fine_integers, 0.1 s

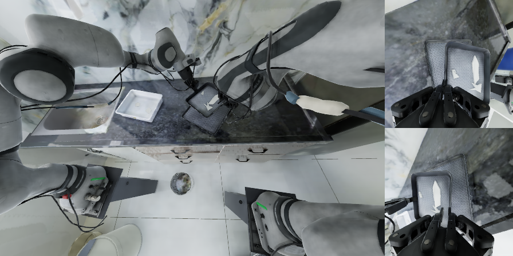R 493 -206 154, 26 35 -90, -52 -73 -44, 17. L 613 -45 123, -10 -43 -90, -56 -72 41, 3. Camera 61 -130 659, 45 12 -89, 13 -99 -7
49283,-20609,15432,-25755,8275,-1975,1750,61339,-4455,12259,25546,-8201,481,342

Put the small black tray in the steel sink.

47678,-25812,20596,-26554,8155,-1549,3973,60914,-4260,12447,25536,-8156,353,33
